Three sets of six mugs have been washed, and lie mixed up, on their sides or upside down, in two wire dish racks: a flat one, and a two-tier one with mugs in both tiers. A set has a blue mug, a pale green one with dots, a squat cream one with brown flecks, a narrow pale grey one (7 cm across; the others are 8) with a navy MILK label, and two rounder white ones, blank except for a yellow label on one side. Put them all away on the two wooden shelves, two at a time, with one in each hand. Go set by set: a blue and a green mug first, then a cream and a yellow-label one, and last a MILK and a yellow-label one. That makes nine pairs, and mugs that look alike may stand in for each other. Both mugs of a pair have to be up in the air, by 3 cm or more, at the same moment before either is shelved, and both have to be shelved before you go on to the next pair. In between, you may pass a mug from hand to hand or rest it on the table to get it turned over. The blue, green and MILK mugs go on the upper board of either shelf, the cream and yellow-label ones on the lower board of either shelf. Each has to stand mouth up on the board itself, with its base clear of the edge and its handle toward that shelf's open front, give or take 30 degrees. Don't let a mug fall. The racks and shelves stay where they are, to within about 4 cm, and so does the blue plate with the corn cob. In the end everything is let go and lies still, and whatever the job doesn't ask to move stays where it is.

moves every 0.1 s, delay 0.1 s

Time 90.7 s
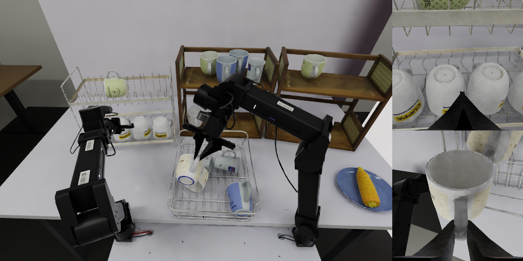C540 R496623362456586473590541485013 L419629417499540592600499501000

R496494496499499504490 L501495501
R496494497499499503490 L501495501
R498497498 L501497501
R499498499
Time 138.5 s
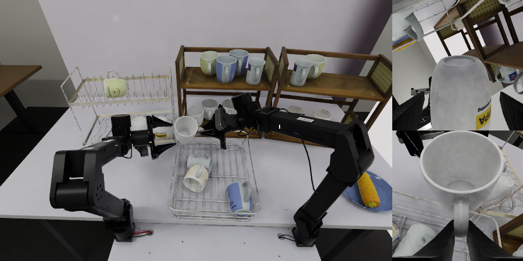C540 R502630403414547521503464593013 L475631401595511529479455587078

R538519538482539495490 L484472516532494513500
R542513537483541498490 L484466524539491518500
R545507536486543500490 L484466526540489520500
R547498534490543503490 L484466525540489521500
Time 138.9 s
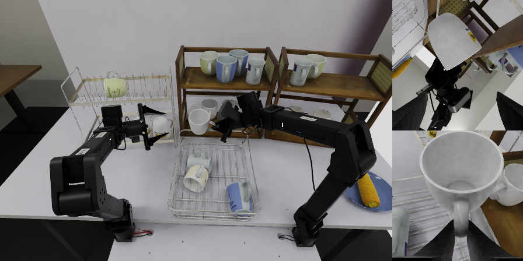C540 R516635416432557546545482587013 L469620407590513541483423562074

R549493534492544505490 L483463525540488522500
R552494532494544506490 L482461524540487523500
R556499530495545505490 L481459523539486524500
R559509526496545504490 L478458522537485526500
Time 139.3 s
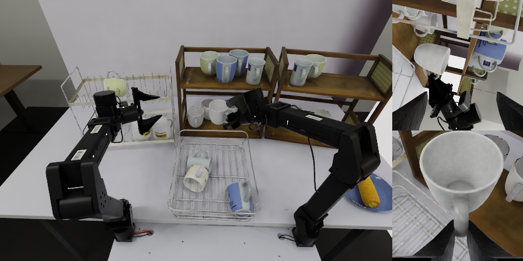C540 R530634426455560566580494560013 L464609415581511558498402522074

R561516523496545503490 L476458522536483527500
R554520518497540502490 L472463523534481529500
R547521512498534500490 L469466525532479530500
R529512506500521499490 L463472528528477532500
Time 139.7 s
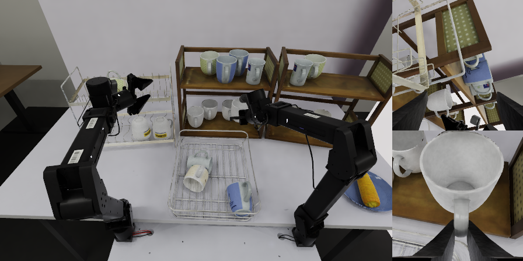C540 R550640435491564577600503509013 L455593424562504578534409478074

R517504502501511498490 L459477530524475533500
R510499501502506497490 L454486531518474535500
R509499501502505496490 L451491531515473536500
R509499501502505496490 L448503530509472537500
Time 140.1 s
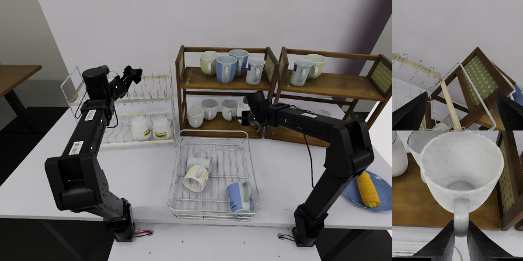C540 R553642435498565576600504499013 L440587436534500594574439473074

R510499501502505496490 L447511530504472537500
R508500501501504497490 L450515524499475534500
R505500500 L453516519496477531500
R503500500 L462513513495482527500
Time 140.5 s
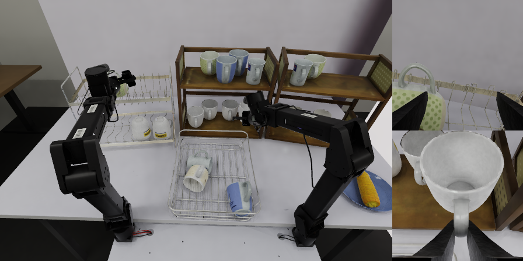C540 R555642436502564577600502496013 L421594447501506600597478500074

L467511510495485523500
L481503505498491514500
L491497502500496506500
L498494501
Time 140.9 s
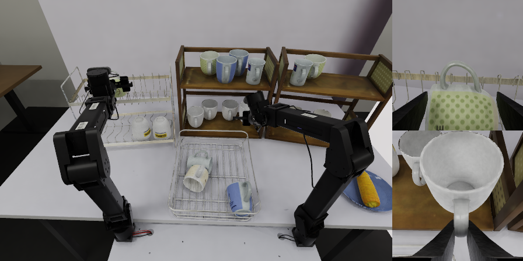C540 R555642436503563577600501495013 L412599451483510598599502516074

L499495501
L499496501
L499496500
L499497500
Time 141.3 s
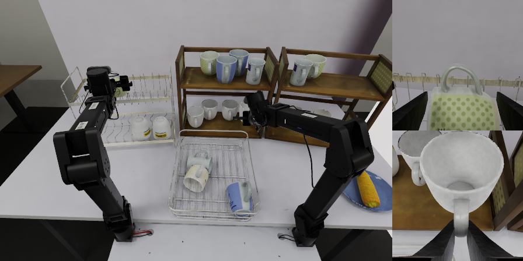C540 R556642436503563577600501495013 L411598451483510598599503517074

L499498500
hold
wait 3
R501510508
R502521517
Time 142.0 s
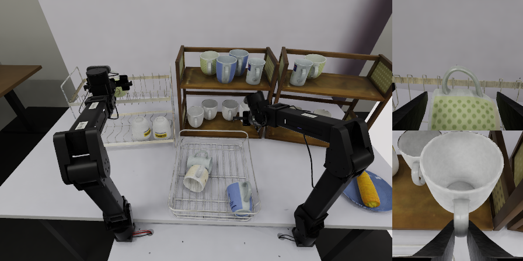C540 R556642436504564577600501495013 L411597451483509598599503517074

R501526522
R499525522
R496517519
R496513515
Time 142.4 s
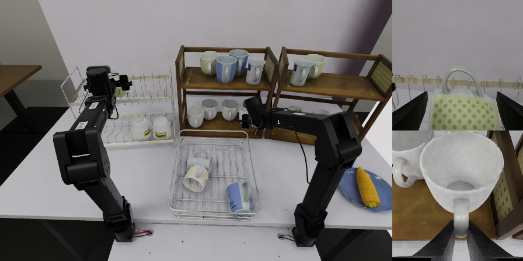C540 R558652443505564576600500493013 L411597451483509598598503517074

R496510510
R496508507
R496507504
R497508503
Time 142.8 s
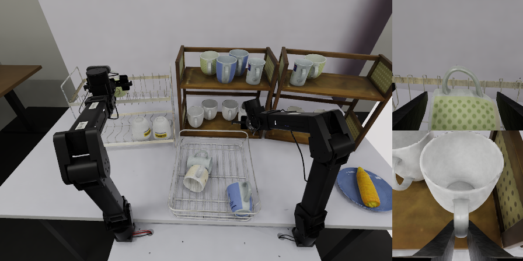C540 R557656446505564577600500493013 L411597451483509598598503517074

R497505502
R497502502
R497501502500499501522
R497501501500499501522
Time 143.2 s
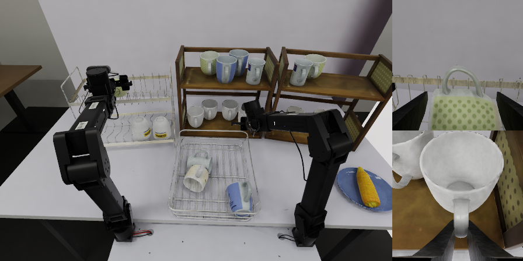C540 R557657447505563577600501493015 L411597451483509598598503517074

R497503500499499501516
R497508497497498500500
R497508497497498500500
R498506497
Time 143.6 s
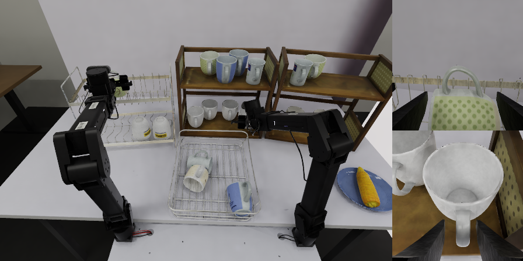C540 R557656447504562578600502493033 L411597451483509598598503517074

R499504497
R499503498
R500502499
hold
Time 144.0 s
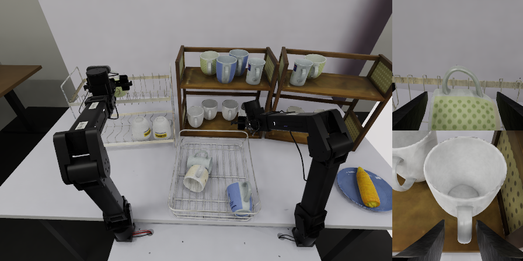C540 R557657447503563578600502494033 L411597451483509598598503517074

hold
R500493490
R499485480
R499474472500500500505
R500470467499501500505
R491477453494498503500
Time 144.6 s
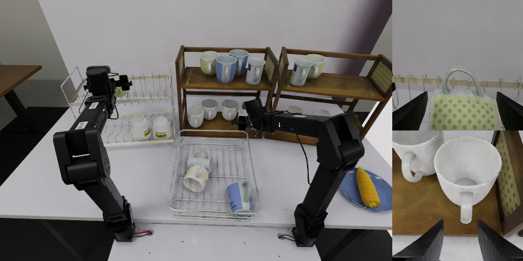C540 R555650439502563577600502496037 L411597451483509598598503517074

R481485441488495506500
R475495431481492509500
R475500427478491511500
R478499424476491511500
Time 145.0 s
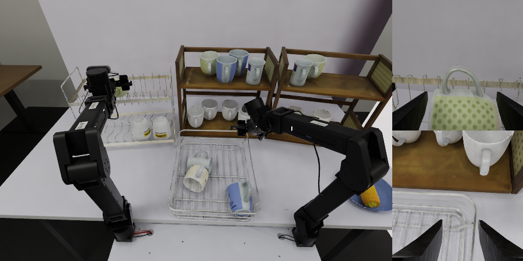C540 R548644416490575566599510504038 L411597451483509598598503517074

R481497423474492510500
R488495422473493508500
R493495421472494507500
R501493421471496504500
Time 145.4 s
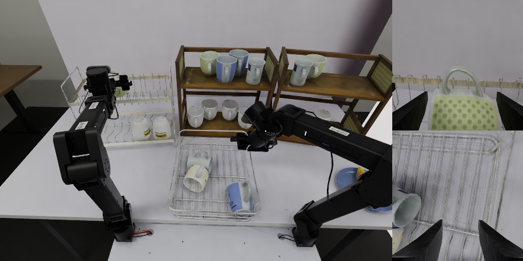C540 R540643387473589536596525510038 L411597451483509598598503517074

R506491421471497502500
R509491434476499501500
R510491448480500500500
R507494472489501499500
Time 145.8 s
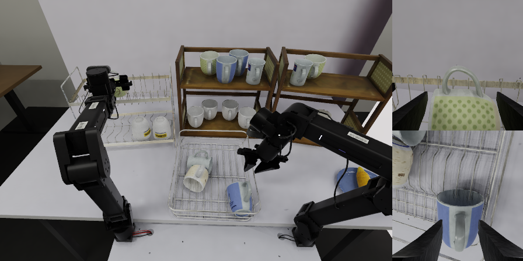C540 R541640361468595504595532505038 L411597451483509598598503517074

R504496489496501499500
R502498498
R502498500
R502498500
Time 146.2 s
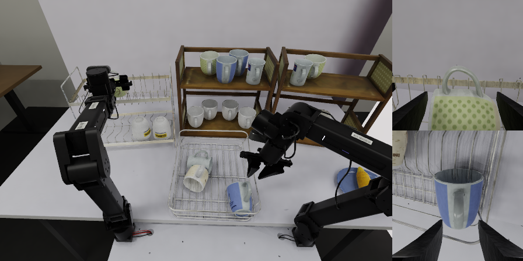C540 R542639356469595497595531503038 L411597451483509598598503517074

R502498500
R501498500
hold
hold
hold
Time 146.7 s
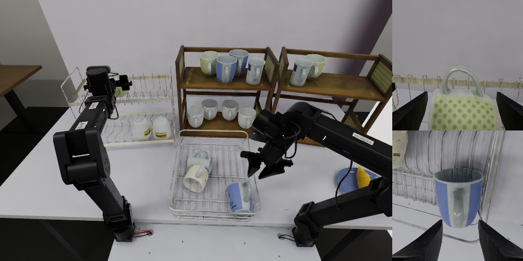C540 R542638356469595497595531502038 L411597451483509598598503517074

hold
R495509499 L499501507
R490517497 L498502515501500501500
R489522498 L497503518
R491522500 L497502517
R493518501 L497499516
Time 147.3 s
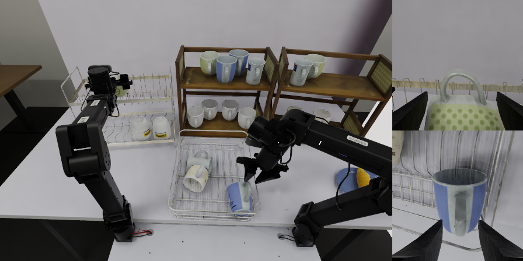C540 R540644355469595497595531502038 L410599456483509598598503517074

R494513501 L497500516
R496507501 L498501513
R498504500 L498501511
R499502500500500500462 L500500506
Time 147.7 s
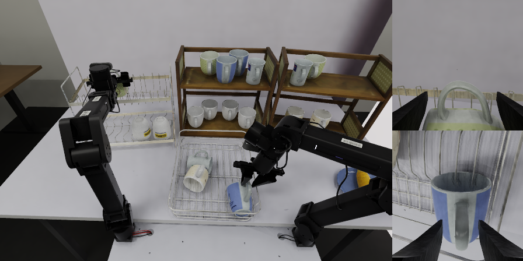C540 R538648355469595498595531502038 L409599462483508598598503517074

R500502500500500500462 L500500502
R500502500500500500477
R500502500500500500488
R500502500500500500488
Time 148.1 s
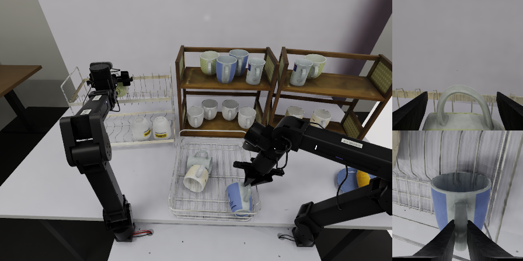C540 R538649355469595498595531502013 L409599463483508598598503517074

R500501500500500500488
L501501501500500500460
L501501501500500500460
L501501500500500500460
L500501500499500500460
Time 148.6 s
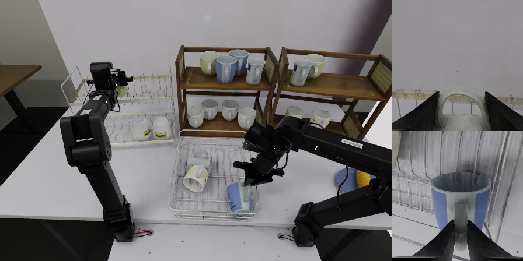C540 R538649355468595498595532502013 L409598463483508598598504517051

L500501500499500500460
L500502500499500500460
hold
hold
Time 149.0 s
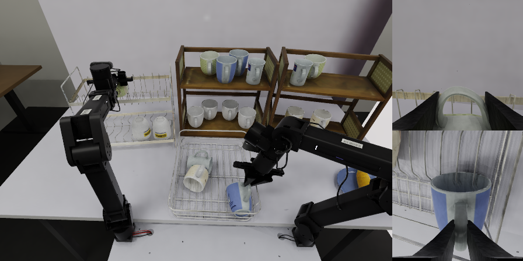C540 R538649355468595498595532502013 L409598463483508598598504517051

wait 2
R500494500 L500495500
R500487500 L500488500
R500483500 L500483499
R499480498 L500478499
R498485497 L500480499504500501490
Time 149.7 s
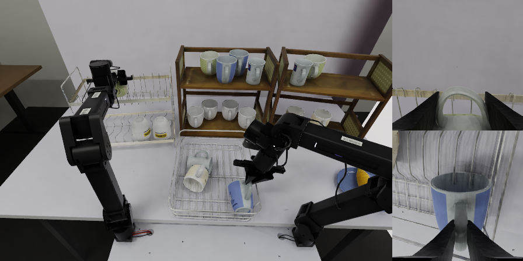C540 R539646356472596499596528502013 L409598463483513598598504517051

R497490498499500503490 L500484500505500501490
R496492498499500503490 L500488500504500501490
R495492498500500504490 L500488500504500501490
R496492498500499504490 L500487499505500501490
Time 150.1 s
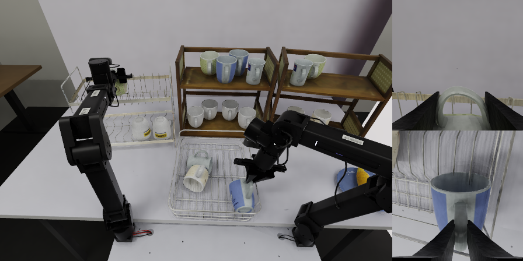C540 R539645356472596499596528502013 L409596463483513598598504517051

R496492498500499504490 L500486499505500501490
R496494498499499503490 L500488499504500501490
R497496499 L500492499
R498498499 L500494499
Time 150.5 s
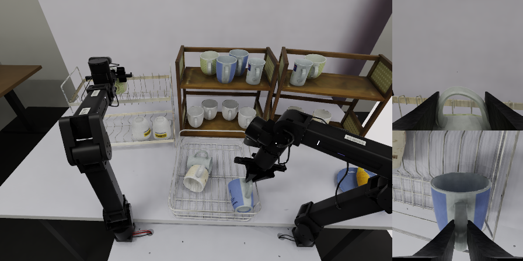C540 R539643356470595499595530502013 L409595463483510598598504517051

L500496499
hold
hold
hold
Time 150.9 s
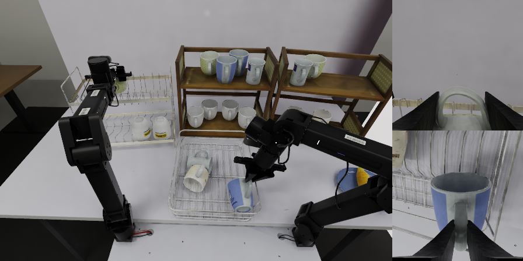C540 R538643355469595498595531502013 L409593463483509598598504517051

hold
R500489500 L501491500
R500477499 L501482500501501501490
R500468500501501501490 L515476499502505505490
R502465500501501501490 L529477498502510508490
R508463519507505505490 L549477494502517514490
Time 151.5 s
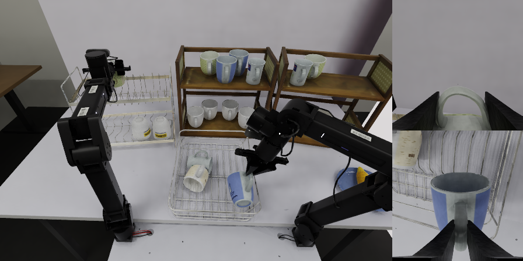C540 R538635356468595499595532503013 L409586462483505598598506517051

R514463536513509508490 L563475489504522518490
R523463551522511509490 L570478483505524521490
R529463557526512509490 L571482479506525522490
R536462557529513507490 L568484473508524523490
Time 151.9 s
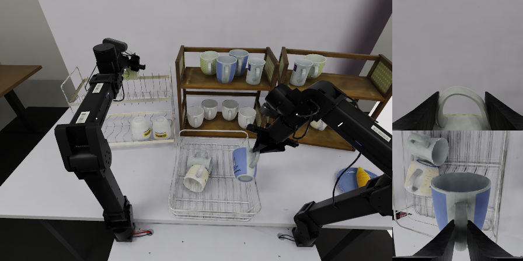C540 R545619369459589521590543497013 L435574457512496599595530489051

R540461555531513504490 L563483469510523523490
R546459550531514499490 L561481464513522523490
R550456546531515496490 L560482460515522523490
R555455540531515493490 L560488457517523523490
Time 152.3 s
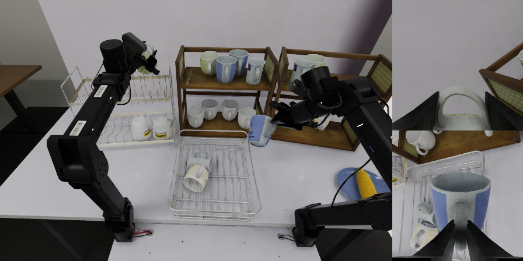C540 R562605387464573558588547496013 L459564443544488589576558471051

R558453536530516490490 L560492455519523524490
R559452531528516487490 L559507460518523523490
R561450527527516486490 L558520464516523522490
R564452526525516484490 L556538472513523522490
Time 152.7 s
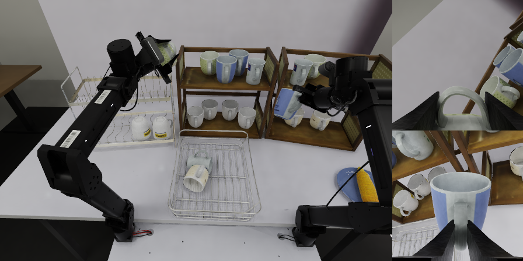C540 R584591398488553584592538489013 L482561425573484567546583470051

R563454527523514482490 L555548475512523521490
R562464535520511483490 L547548478510521518490
R561472541517508484490 L539544479509518514490
R560480545515505484490 L521527487505510508490
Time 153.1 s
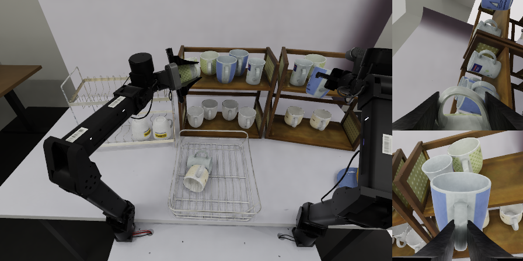C540 R609579408513533593595523478013 L502576415591495541517595475051

R560484545515503484490 L508512495502504504490
R557487540514501484490 L501505501
R554488535514499484490 L501505501
R541489524512499486490 L501505501
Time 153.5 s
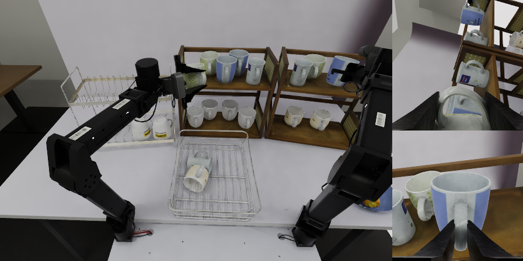C540 R632580425521520596596511476013 L505580412593498536511597478051

R530490516510498488490 L501505501
R514488507508498492490 L501504501
R504488503506499495490 L501503500
R500488501504500496490
